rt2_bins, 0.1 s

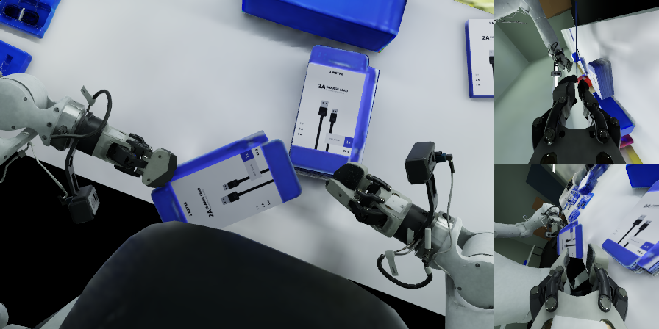R 329 -88 196, 21 97 -15, 62 -25 -74, 32. L 256 158 175, -5 -97 -26, 31 23 -92, 2. Camera 185 0 1037, 14 5 -99, 35 -94 0

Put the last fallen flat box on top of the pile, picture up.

0 129 128 132 130 133 141 187 135 125 135 131 124 115 255
